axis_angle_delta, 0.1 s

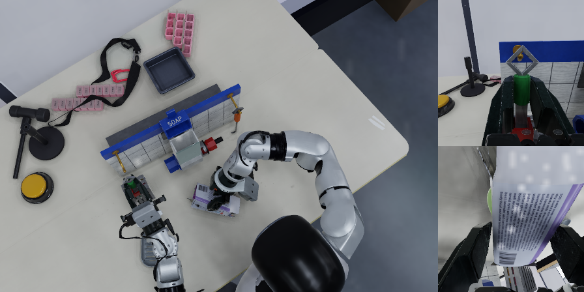R 245 15 56, -1 49 -87, -70 62 35, 58. L 372 153 168, 98 -14 17, -14 -99 -1, 15. Camera 80 115 1139, 23 -17 -96, -59 -81 0

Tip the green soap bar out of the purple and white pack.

right position: -0.2 0.2 0.7; rotation: 0.48 -0.84 0.24 12.4; gripper: 5.4
left position: 1.2 -0.2 0.0; rotation: -0.21 0.83 0.52 0.8; gripper: 0.0
